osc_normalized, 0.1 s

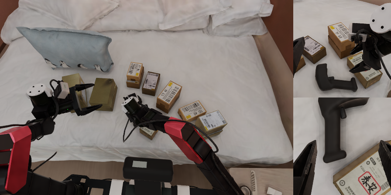R 387 90 160, 63 24 -74, 44 -90 8, 61. L 333 232 369, 47 -88 -9, -88 -48 1, 100. Camera 3 -6 919, 52 6 -85, 8 -100 -2

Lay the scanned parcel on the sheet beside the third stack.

[0.000, 0.000, 0.000, 0.000, 0.000, 0.000, -0.24, 0.000, 0.000, 0.000, 0.000, 0.000, 0.000, -0.99]
